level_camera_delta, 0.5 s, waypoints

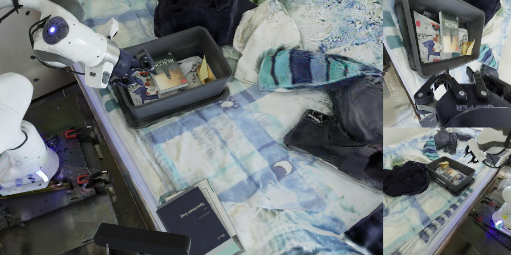R -132 943 711, 52 82 25, 76 -57 30, 50. Camera 1173, 0 87 49, 100 0 0

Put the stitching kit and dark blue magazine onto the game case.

R535528286506499474505
